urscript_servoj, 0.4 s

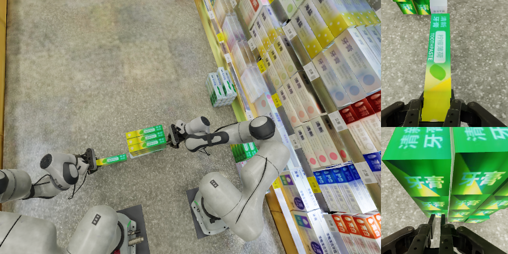R joints 118 -87 -146 -120 -58 167 -81, 403 -113 73, -1 63 -78, 100 2 0, 13. L joints 56 65 -18 -127 34 176 101, 378 337 67, 1 -35 -94, -100 -3 0, 38. Camera 101 -24 1317, 28 -21 -94, -26 -96 13
servoj([2.0615, -1.5182, -2.5530, -2.0969, -1.0178, 2.9134, -1.4071]) # right
rq_move(218) # right
servoj([0.9826, 1.1334, -0.3062, -2.2169, 0.5886, 3.0764, 1.7615]) # left
rq_move(145) # left

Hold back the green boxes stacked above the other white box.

servoj([2.0571, -1.5036, -2.5516, -2.1156, -1.0141, 2.9116, -1.4066]) # right
servoj([0.8879, 1.1443, -0.2803, -2.2444, 0.5784, 3.1503, 1.6929]) # left
rq_move(255) # left
